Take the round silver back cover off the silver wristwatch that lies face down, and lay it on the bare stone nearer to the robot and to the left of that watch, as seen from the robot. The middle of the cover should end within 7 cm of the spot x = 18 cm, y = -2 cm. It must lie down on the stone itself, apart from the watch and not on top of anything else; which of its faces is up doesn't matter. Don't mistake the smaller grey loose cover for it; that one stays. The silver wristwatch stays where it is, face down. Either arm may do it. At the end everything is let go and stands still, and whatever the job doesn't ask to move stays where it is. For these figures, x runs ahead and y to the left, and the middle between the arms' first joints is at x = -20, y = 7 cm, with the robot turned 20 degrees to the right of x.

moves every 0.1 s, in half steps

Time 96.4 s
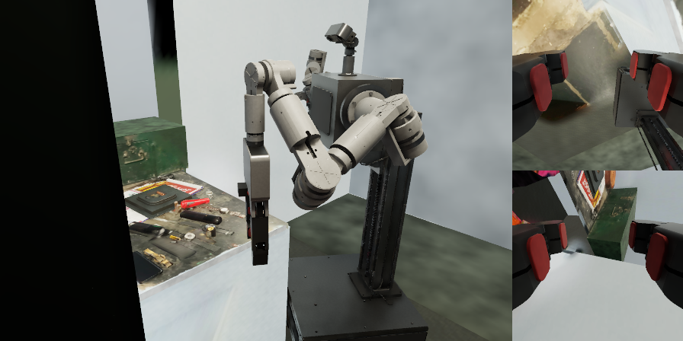C520 R529586686409541489460409493106e579530740 L500626448501600500492500600106e533563414

R498502498e496502500
R498510496496498498500e488504503
R495522491492494497500e472506503
R490534485490490497500e459512506
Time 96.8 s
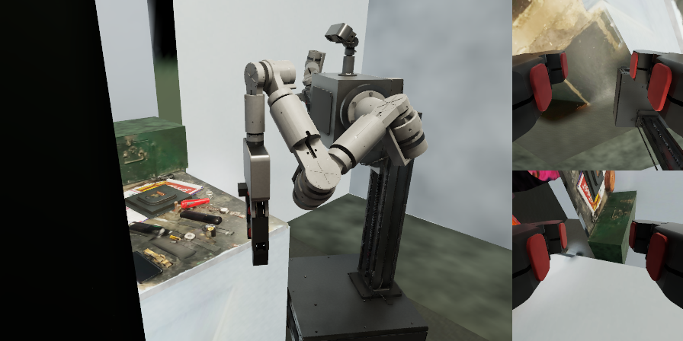C520 R527589684410541485460409495106e574532741 L500626447501600500492500600106e533563414

R486546478486488497500e449518505
R483556474482486496500e439526504
R475564471481484494500e430532501
R467572468479484494500e420538497
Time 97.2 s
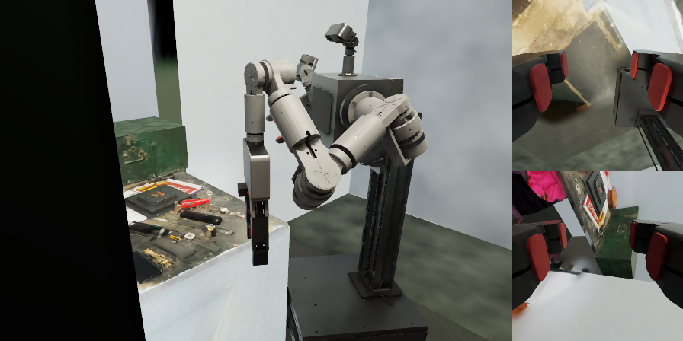C520 R522602679413540470457410502106e561538741 L500626448501600500492500600106e533563414

R462580464477488493500e422546492
R452582459473490491500e421554488
R441582451471492493500e416558481
R431582444467494492500e422568476
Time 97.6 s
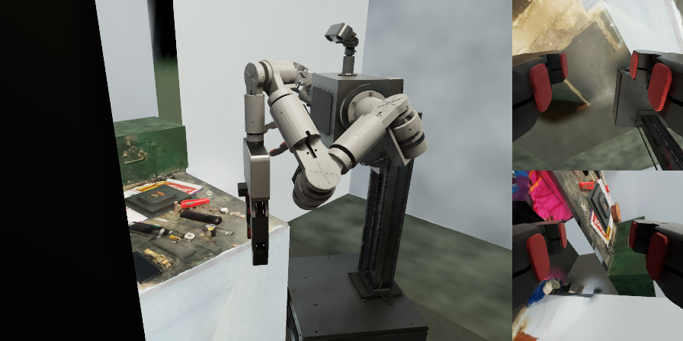C520 R511618669418537456453414517106e544548738 L500626448501600500492500600106e533563414

R423596433459498488500e421578467
R411584426459504490500e430580460
R412570424457508489500e444580458
R408564422455512487500e451580453
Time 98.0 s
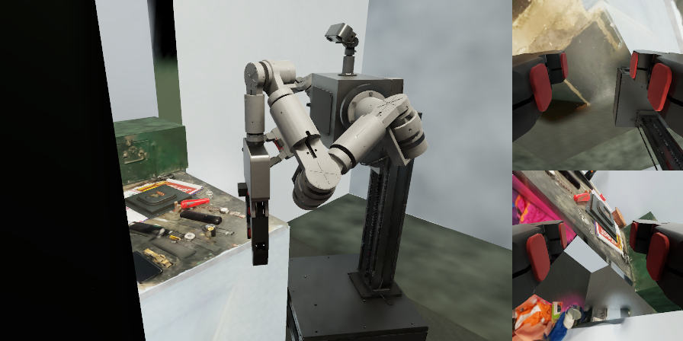C520 R491634654418527449448427544106e531564730 L500626448501600500492500600106e533563414

R406556422453518487500e459578451
R406548424451520487500e469578448
R411542428451522485500e475572449
R414536437452524483500e483566450
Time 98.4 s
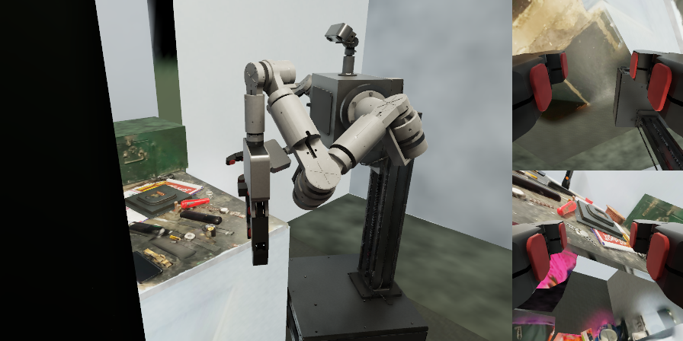C520 R472642640414519453451449570106e524578721 L500626448501600500492500600106e533563414

R421532447454524483500e489560453
R430528458457524485500e495554455
R441526466459522486500e500550460
R454524475465520486500e502540466
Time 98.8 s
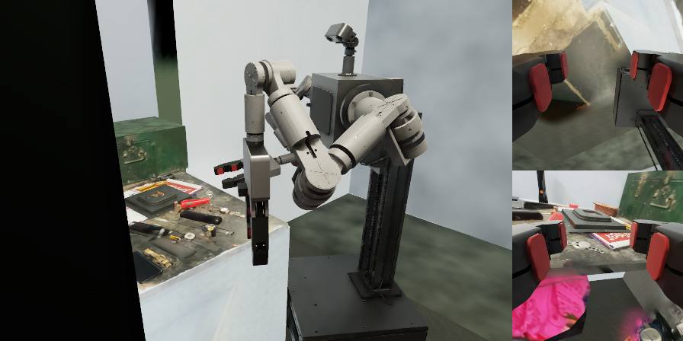C520 R455648630408514464462484591106e522590711 L500626448501600500492500600106e533563414

R465520484473518489500e503532472
R477516490479512492500e504524480
R488512495488506495500e503512490
R498506498e502504498
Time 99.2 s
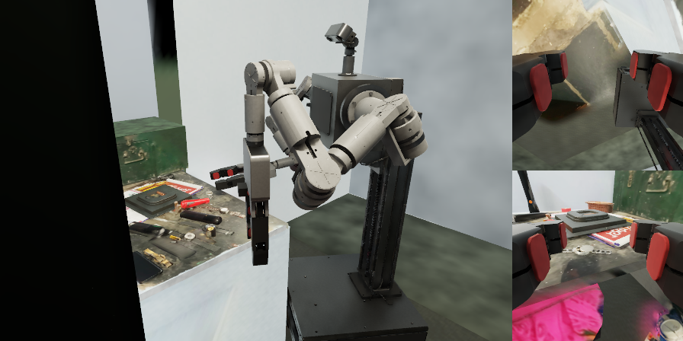C520 R450650627406515469469498595106e522594706 L500626448501600500492500600106e533563414

R504502500
R506502503
R506502503
R506502501
R504502500
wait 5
R479508512e501492512
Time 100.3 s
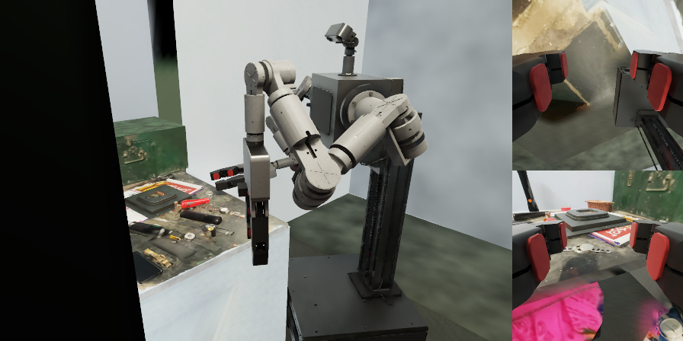C520 R450651627406515469468498595106e523594707 L500626448501600500492500600106e533563414

R438522538e504474535
R426526548e504470539
R461512530e502484520
R491502507
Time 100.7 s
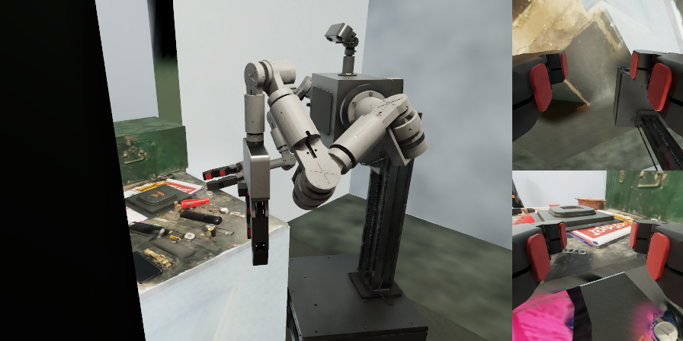C520 R439654636406515470469497595106e523589713 L500626448501600500492500600106e533563414

hold
hold
hold
R500500496
R500500496
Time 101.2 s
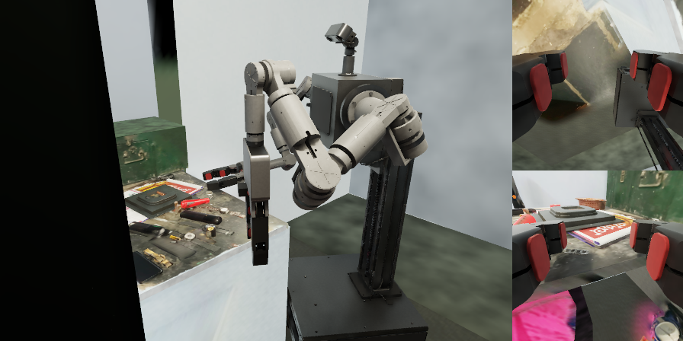C520 R439654635406515470469497595106e523589713 L500626448501600500492500600106e533563414

R502502496
hold
R500502496
R500502496
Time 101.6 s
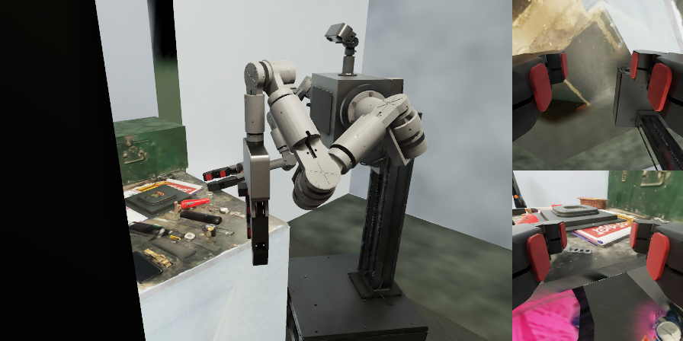C520 R440655634406515469469498595106e523590712 L500626448501600500492500600106e533563414

R500502496
hold
R500502500
R500504500
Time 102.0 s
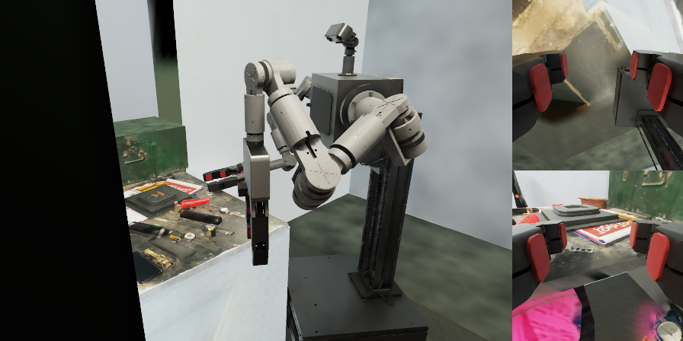C520 R440655633406515469469498595106e523591712 L500626448501600500492500600106e533563414

R500504500
R500504500e493500491
R500506500e493500491
hold
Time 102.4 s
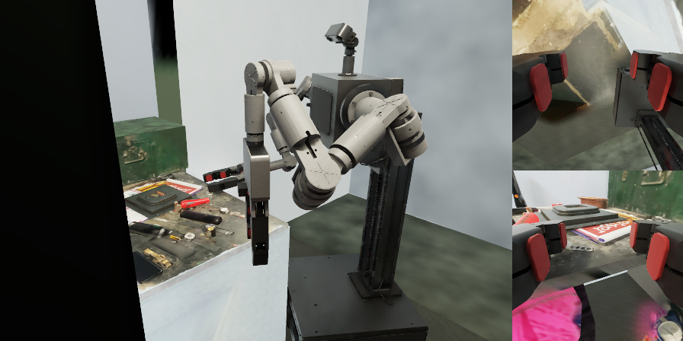C520 R440656633406515470469498595106e523591711 L500626448501600500492500600106e533563414

R500504500
R500500500
hold
hold
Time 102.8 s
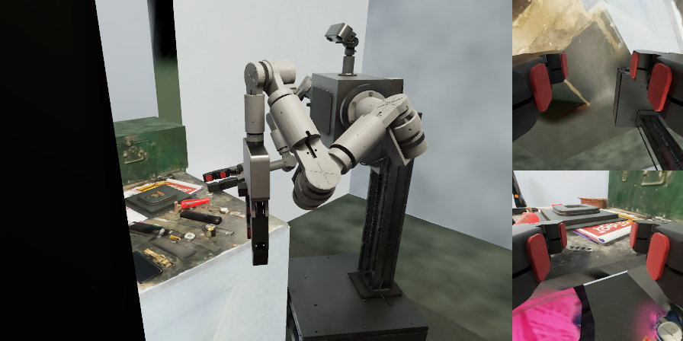C520 R440656633406515470469498595106e523591710 L500626448501600500492500600106e533563414

hold
R504504500
R506504501
R504504500
R504502498
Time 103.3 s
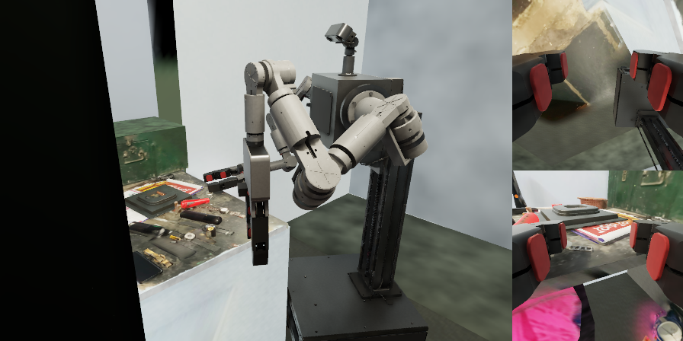C520 R440656634406515470469498595106e523591710 L500626448501600500492500600106e533563414

R504500498
R506500499
R506502499
R504500500
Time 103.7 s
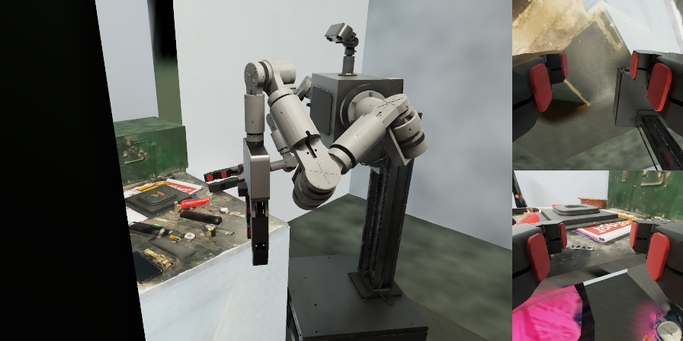C520 R441656633406514470469498595106e523592710 L500626448501600500492500600106e533563414

R504500500
R506502499
R506502499
R506500501
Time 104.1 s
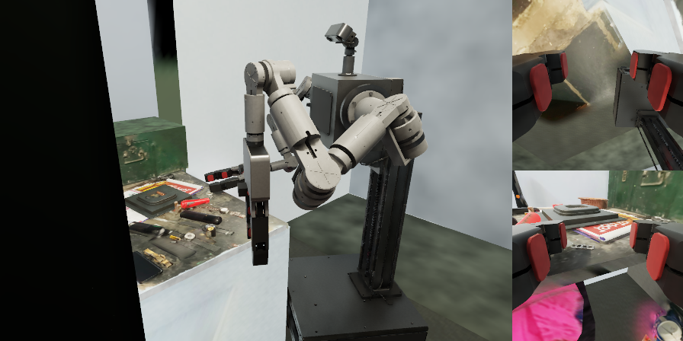C520 R442656633406514470469498595106e523592710 L500626448501600500492500600106e533563414

R506502501
R506502499
R502500498
hold
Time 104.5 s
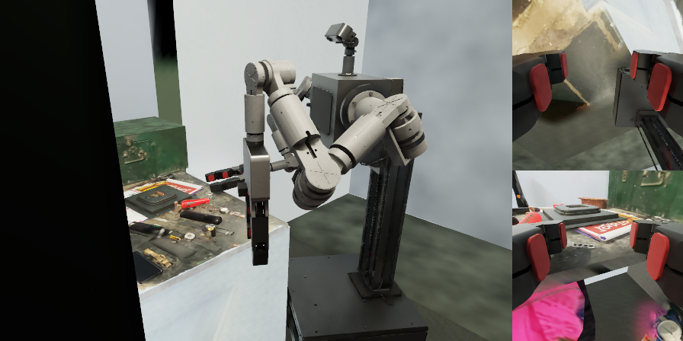C520 R443656633406514470469498595106e524592710 L500626448501600500492500600106e533563414

hold
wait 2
R502494500
R500488500
R498490500
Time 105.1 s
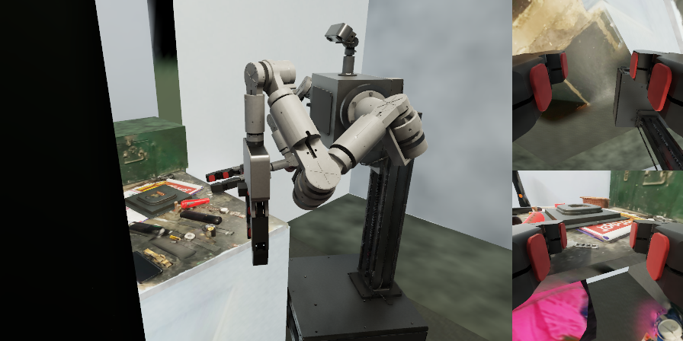C520 R444655632406515469469498595106e523592710 L500626448501600500492500600106e533563414

R496496502
R494498501
R494498501
R494498501
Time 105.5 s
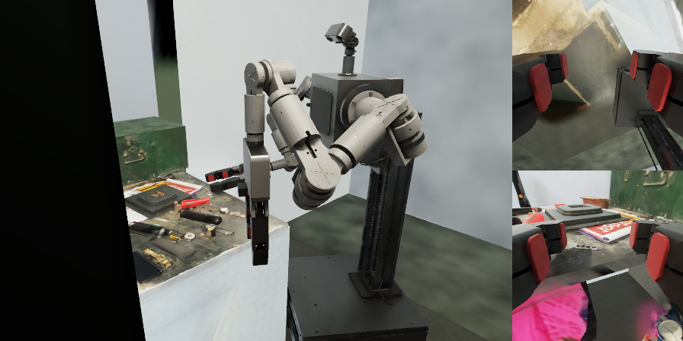C520 R443655632406515469468498595106e523592710 L500626448501600500492500600106e533563414

R494498501
R494498501
R494498501
R494498501
